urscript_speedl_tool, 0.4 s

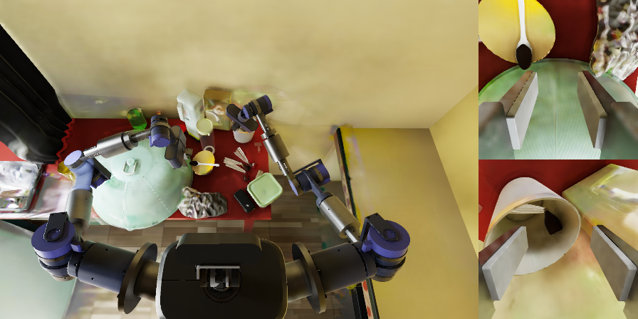R 6 1138 788, -12 89 44, -80 -35 49, 49. L -232 1118 562, 14 99 -2, -4 -1 -100, 30. Camera 1332, 1 89 46, 100 -1 0

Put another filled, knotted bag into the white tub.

speedl(in_tool([0.108, -0.042, 0.048, 0.26, 0.12, 0.81]), a=5) # right
rq_move(120) # right
speedl(in_tool([0.000, 0.000, 0.000, 0.00, 0.00, 0.00]), a=5) # left
rq_move(169) # left
